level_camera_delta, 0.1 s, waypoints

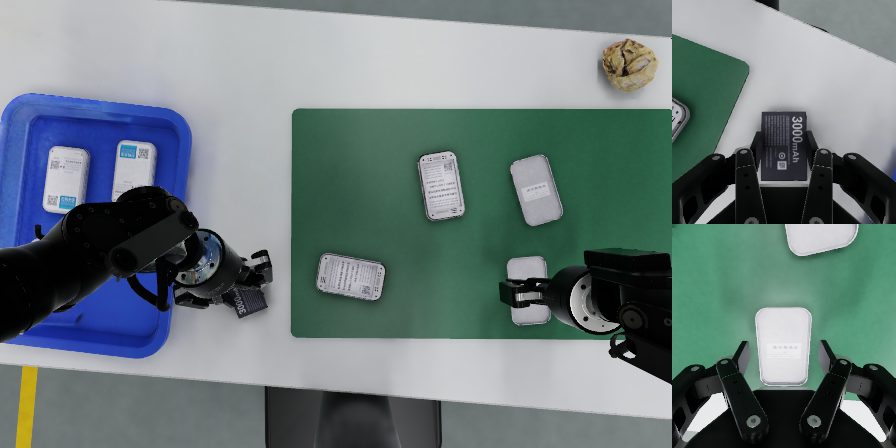R 290 663 -81, 0 100 0, 100 0 8, 74. L -146 672 -99, 15 91 -39, -93 0 -36, 47. Camera 695, -1 100 1, 100 1 0

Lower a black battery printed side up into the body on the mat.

R500500500500500500501 L509485502501499500489
